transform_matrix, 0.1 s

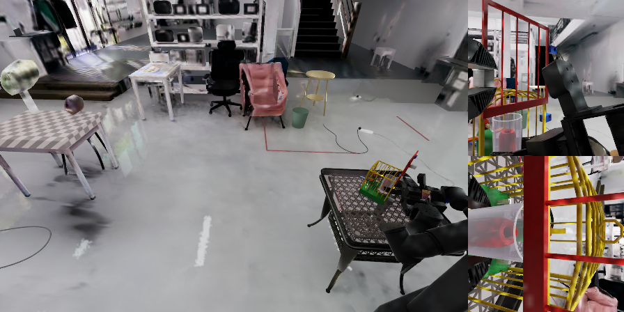R 514 -15 93, 85 39 -34, 42 -91 1, 55. L 416 42 244, 81 -58 0, 0 0 -100, 22. Camera -163 1197 1055, 77 -23 -59, -29 -96 0
right matrix: 0.309 0.418 0.854 0.514 0.149 -0.908 0.391 -0.015 0.939 0.007 -0.343 0.093; gripper: 0.055
left matrix: -0.583 -0.001 0.812 0.416 -0.812 -0.002 -0.583 0.042 0.002 -1.000 0.001 0.244; gripper: 0.022

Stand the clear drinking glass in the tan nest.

right matrix: 0.309 0.418 0.854 0.513 0.149 -0.908 0.390 -0.014 0.939 0.007 -0.343 0.092; gripper: 0.071
left matrix: -0.582 -0.002 0.813 0.416 -0.813 -0.002 -0.582 0.042 0.002 -1.000 0.000 0.244; gripper: 0.000
